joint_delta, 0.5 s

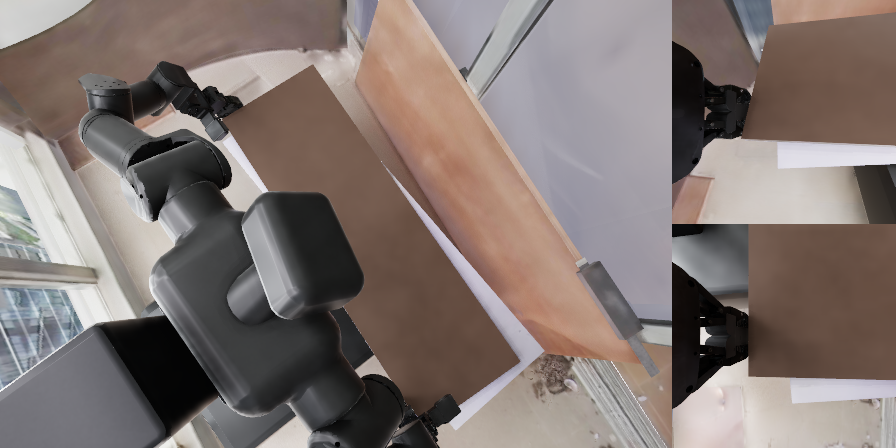R joints 43 -24 -18 -108 -23 62 10, 52 -434 -3, 6 0 -100, -8 -100 0, 0. L joints 24 57 -10 -55 -40 -24 -5, 197 593 0, 44 -1 -90, -89 7 -44, 0. Camera 92 -62 1325, 10 13 -99, 79 -61 0

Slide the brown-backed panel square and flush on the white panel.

R470472507521500505517500 L564496526429521545490500
